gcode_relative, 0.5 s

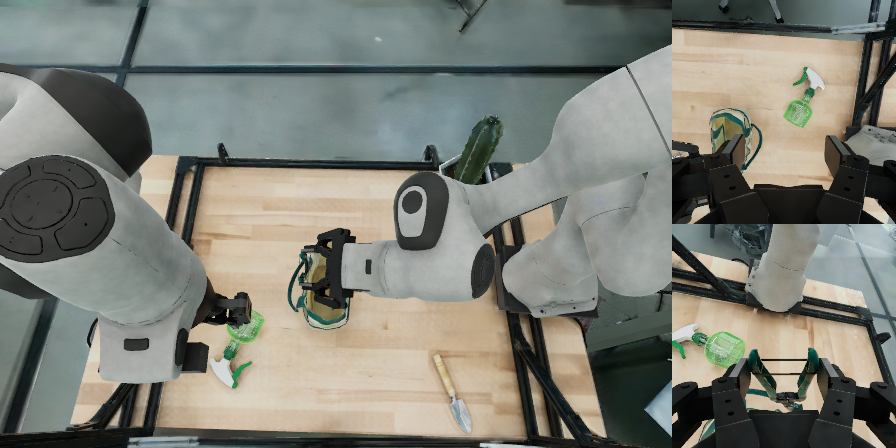R -69 70 327, 22 73 -65, 96 -3 29, 51. L -201 187 488, 1 -1 -100, -4 100 -1, 62. Camera -309 16 1024, 43 1 -90, 2 -100 0

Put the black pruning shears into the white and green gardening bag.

T1 G91 G1 X0.1 Y-6.0 Z-2.5 A1.6 B0.1 C-0.1 S10.9
T2 G91 G1 X0.0 Y0.0 Z0.0 A0.0 B0.0 C0.0 S62.0
